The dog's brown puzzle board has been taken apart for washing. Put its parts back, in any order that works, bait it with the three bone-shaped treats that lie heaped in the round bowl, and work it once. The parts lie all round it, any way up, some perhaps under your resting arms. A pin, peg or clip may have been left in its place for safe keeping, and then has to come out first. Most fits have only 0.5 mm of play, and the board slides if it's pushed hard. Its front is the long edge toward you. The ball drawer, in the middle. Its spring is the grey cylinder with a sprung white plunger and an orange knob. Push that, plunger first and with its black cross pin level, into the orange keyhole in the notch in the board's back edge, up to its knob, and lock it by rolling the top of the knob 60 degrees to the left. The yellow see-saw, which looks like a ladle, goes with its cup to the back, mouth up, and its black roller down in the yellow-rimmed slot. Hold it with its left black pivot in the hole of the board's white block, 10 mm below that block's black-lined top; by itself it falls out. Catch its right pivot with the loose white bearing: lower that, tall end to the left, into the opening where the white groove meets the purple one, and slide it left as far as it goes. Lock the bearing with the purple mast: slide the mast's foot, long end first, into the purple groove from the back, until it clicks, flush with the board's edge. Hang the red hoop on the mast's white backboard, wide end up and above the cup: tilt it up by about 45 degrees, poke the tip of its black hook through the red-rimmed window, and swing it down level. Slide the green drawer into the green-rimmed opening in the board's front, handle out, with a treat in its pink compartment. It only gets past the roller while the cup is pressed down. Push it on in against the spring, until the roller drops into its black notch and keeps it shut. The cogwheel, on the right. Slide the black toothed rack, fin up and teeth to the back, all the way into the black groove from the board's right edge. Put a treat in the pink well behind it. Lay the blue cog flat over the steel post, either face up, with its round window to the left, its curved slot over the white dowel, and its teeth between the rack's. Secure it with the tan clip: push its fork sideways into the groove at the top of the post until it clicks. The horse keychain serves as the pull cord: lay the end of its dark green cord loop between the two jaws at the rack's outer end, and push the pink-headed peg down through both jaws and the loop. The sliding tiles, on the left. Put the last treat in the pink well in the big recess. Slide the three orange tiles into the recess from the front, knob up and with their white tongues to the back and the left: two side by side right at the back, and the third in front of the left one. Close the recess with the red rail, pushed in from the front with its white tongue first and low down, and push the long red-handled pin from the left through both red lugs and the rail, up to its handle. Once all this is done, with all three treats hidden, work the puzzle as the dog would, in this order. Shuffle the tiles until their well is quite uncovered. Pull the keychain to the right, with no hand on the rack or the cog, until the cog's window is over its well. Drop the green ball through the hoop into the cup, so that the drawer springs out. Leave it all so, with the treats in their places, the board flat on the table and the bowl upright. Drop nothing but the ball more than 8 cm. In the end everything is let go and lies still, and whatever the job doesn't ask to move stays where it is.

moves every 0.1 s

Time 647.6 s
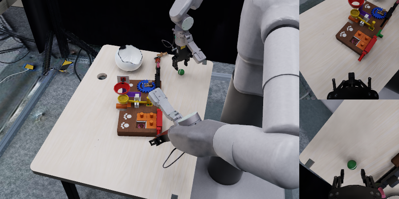C547 R539734527507600505415509448046e574615566 L507714408465581548579498561000e556609323

L487494484496490499500
L490495488497492498500
L489496485497489497500
L487495484497489499500
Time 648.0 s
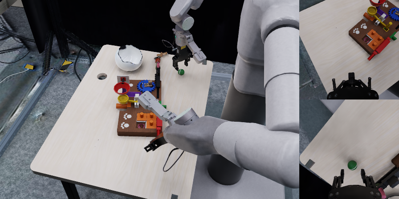C547 R539734527508600505415509448046e575615566 L502713402461584538569498573000e558608323

L493497491498495500500
L495498492498496499500
L495498491498495499500
L493498491498495499500
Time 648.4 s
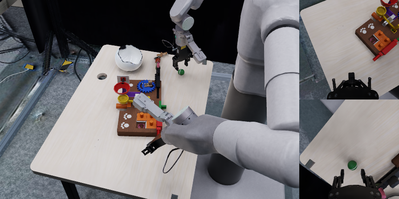C547 R539734527508600505415509448046e575615566 L500712398460585534563499577000e558607322

L495499493499495499500
L495498494499496500500
L497499495499497500500
L497499495499497499500
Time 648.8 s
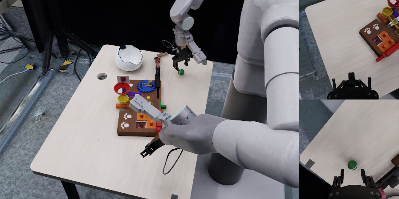C547 R539734527508600505415509448046e575615566 L498712396459586530559499581000e558607322

L497499495499497499500
L495499495499497500500
L497499496
L499500498
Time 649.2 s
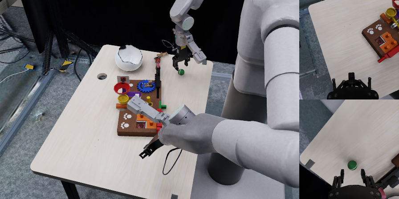C547 R539734527508600505415509448046e575615566 L497711395459586529557500582000e558607322

hold
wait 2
R500509500
R500516501
R501518501
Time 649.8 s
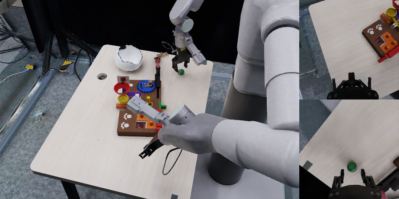C547 R539737527507600504415508448046e574617566 L497711395459586529557500582000e558607322

R501516500500499499500
R501509500
R501507500
R501508500
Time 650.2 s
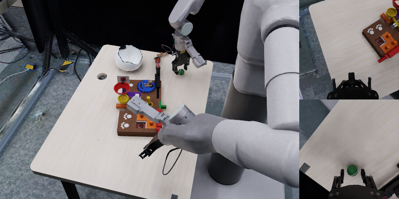C547 R539741528508600504415509447046e573619564 L497711395459586528556500583000e558607322

R501508500
R501507499
R500506499
R500505500
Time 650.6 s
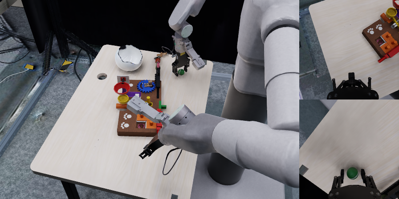C547 R539744527508600504415509447046e572620563 L497711395459587528556500583000e558607322

R500505500
R501505500
R501504499
R500503500501499500460
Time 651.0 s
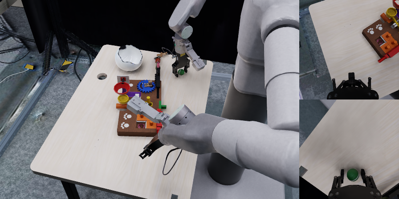C547 R539745528508600504416509447041e572621563 L497711395459587528556500583000e558607322

R500502500500499500460
R500501500500500500465
R500501500500500500470
R500501500500500500470
R500501500500500500470
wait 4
R499488498
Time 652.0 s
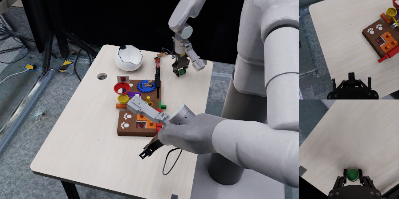C547 R540745527508600505416509446032e572621563 L497711395459587528556500583000e558607322

R497475497500501500490
R480468486497507501490
R464468475494512502490
R461473472494511502490
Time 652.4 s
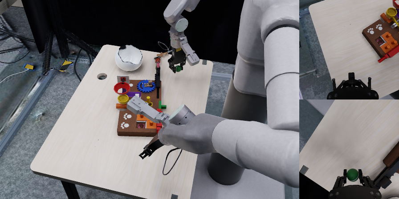C547 R533734521509600498411507456032e571618564 L497711395459587528556500583000e558607322

R467479476495509502490
R471482478496508501490e492504494
R480488486497505501490e496505496
R481490484496506501490
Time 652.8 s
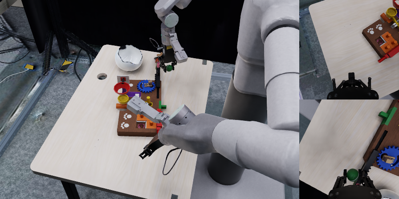C547 R523727514507599492407504465032e568618562 L497711395459587528556500583000e558607322

R480488481496508500490
R472483476495509501490
R481489484497505500490
R480490485497505501490
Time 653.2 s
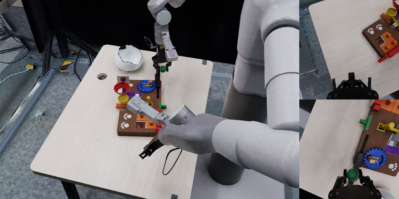C547 R515723507506599486403502474032e565619559 L497711395459587528556500583000e558607322

R476488480496508500490
R470485476495509501490
R480491484497505501490
R481492484497506501490
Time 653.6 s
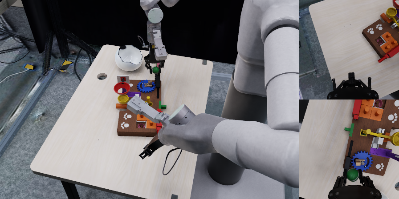C547 R507719500504598481402501482032e561620556 L497711395459587528556500583000e558607322

R477490479496508500490
R471486474495509501490
R482491483497506500490
R482491484497506500490
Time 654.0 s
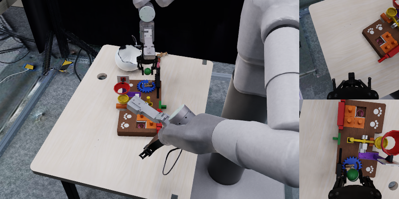C547 R498715493501597475400500494032e557621552 L497711395459587528556500583000e558607322

R478488480496508500490
R472484475494508501490
R482490483496505501490
R481494483497506500490
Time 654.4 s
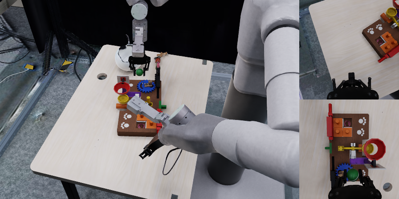C547 R490710486498595470400499503032e554622548 L497711395459587528556500583000e558607322

R477495478496508500490
R473493474495509501490
R483496482496506500490
R486500485497505500490
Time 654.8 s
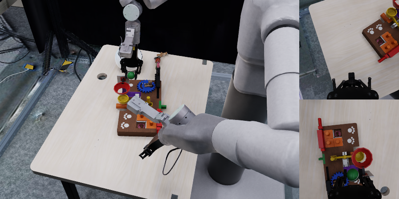C547 R481708479494594465401499514032e550624541 L497711395459587528556500583000e558607322

R485502486497505500490
R486502485497504500490e495511485
R489502488498504500490e496510487
R492502489498503499490
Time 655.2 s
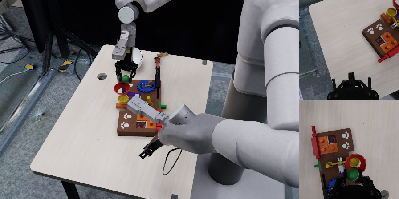C547 R477709475492593463402500520032e548627537 L497711395459587528556500583000e558607322

R494502491498502500490
R494500492498502500490
R496501494
R495500494499502500490
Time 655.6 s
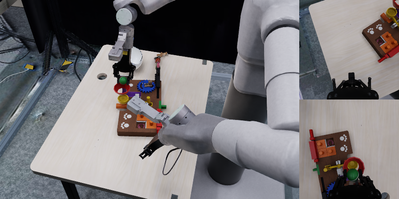C547 R474710473491592462403500522032e547628535 L497711395459587528556500583000e558607322

R496500494
R496500494
R496500495499501500490
R498500495
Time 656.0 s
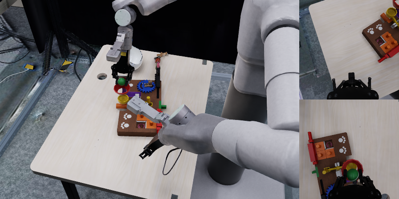C547 R473710472491592461403500524032e546629533 L497711395459587528556500583000e558607322

R499500497
R500499497
R499499498
R499499498
R500499498
R500499497
R500499498
R500499498
R499499498
R499499498
R499499498
R500499498
R500499498
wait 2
R500501498
R500504498
R500505498
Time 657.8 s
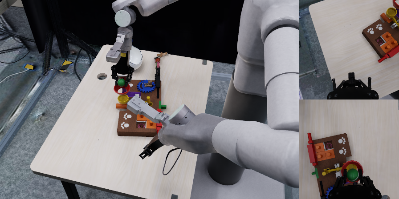C547 R473711471490591461403500524032e546629533 L497711395459587528556500583000e558607322

R500506499
R500506499
R501507499
R501505500
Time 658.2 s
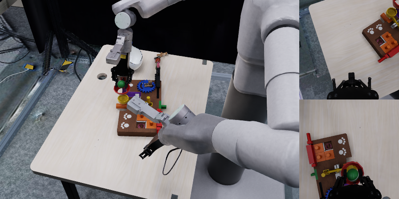C547 R473713470490591460403500525032e546630532 L497711395459587528556500583000e558607322

R501503500
hold
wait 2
R500501501500500500515
R500501501500500500515
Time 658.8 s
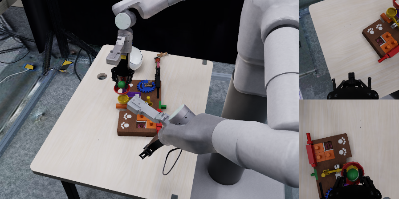C547 R473713470490591460403500524037e546630532 L497711395459587528556500583000e558607322

R500501500500500500513
hold
hold
hold
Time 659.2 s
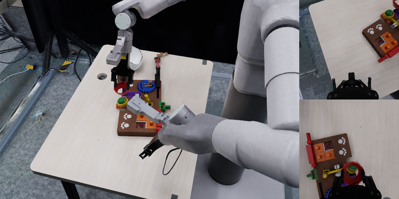C547 R473713470490591460403500524045e546630531 L497711395459587528556500583000e558607322

hold
hold
hold
hold
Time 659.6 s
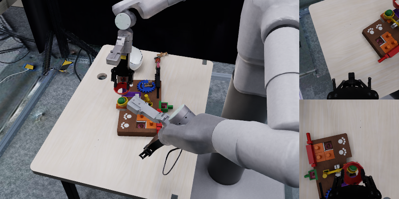C547 R473713470490591460403500524045e546630531 L497711395459587528556500583000e558607322

hold
hold
R500494501
R500488501
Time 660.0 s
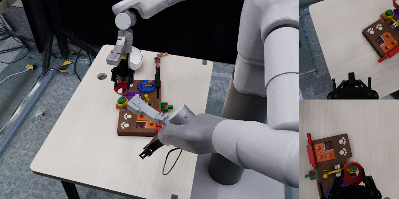C547 R473712470491591460403501524045e546630532 L497711395459587528556500583000e558607322

R500477505
R500469509
R499465512
R499465513
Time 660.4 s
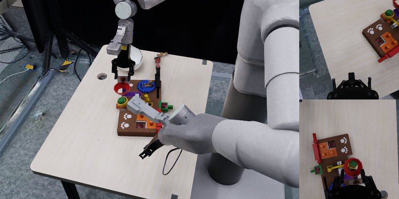C547 R474702473491591460403501524045e547626537 L497711395459587528556500583000e558607322

R498477509
R498490504
R500497501
R500498501
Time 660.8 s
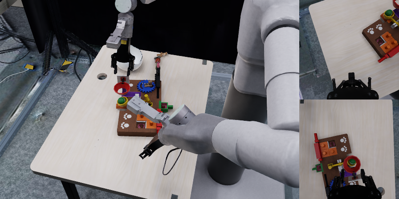C547 R474698474491591460403500524045e547623539 L497711395459587528556500583000e558607322

R499498502
R499498501
R499498501
R500498501
R500498501
R499498501
R499498502
R499498501
R499498501
R499498501
R499498501 L500500500500500500540
R499498501 L500500500500500500540
R499498501 L500500500500500500540
L500500500500500500521
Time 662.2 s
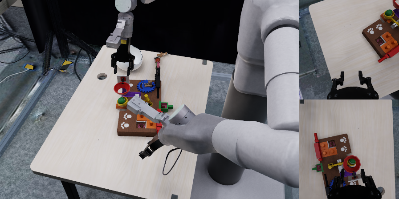C547 R474698474491591460403501524045e547623539 L497711395459587528556500583041e558607322

L500500500500500500508
hold
hold
hold
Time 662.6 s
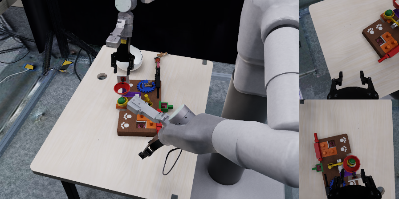C547 R474698474490591460403500524045e547623539 L497711395459587528556500583049e558607322

hold
hold
hold
hold
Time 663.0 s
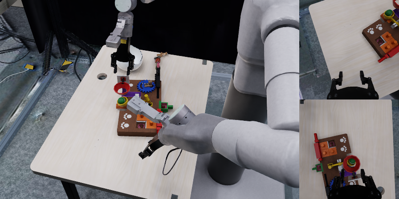C547 R474698474490591460403500524045e547623539 L497711395459587528556500583049e558607322

hold
hold
hold
hold
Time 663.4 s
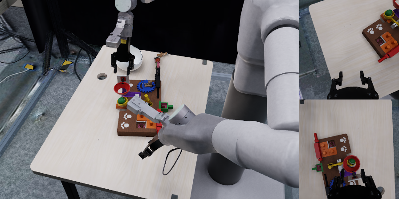C547 R474698474490591460403500524045e547623539 L497711395459587528556500583049e558607322

hold
hold
hold
hold
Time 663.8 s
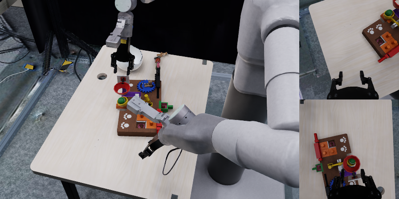C547 R474698474490591460403500524045e547623539 L497711395459587528556500583049e558607322

done
